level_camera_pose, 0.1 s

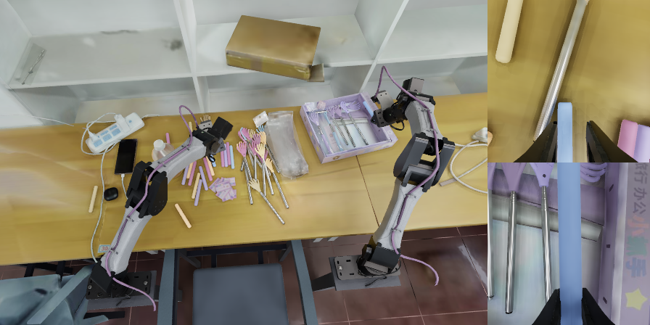R 506 874 653, -15 89 43, 95 1 32, 11. L -161 937 580, -19 83 52, 94 1 33, 20. Camera 974, -2 88 47, 100 2 0
R626719413485589543595501532011 L460734395481583552594501533020

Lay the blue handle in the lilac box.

R626719414484589543595502532000 L460733395481583552594501534020
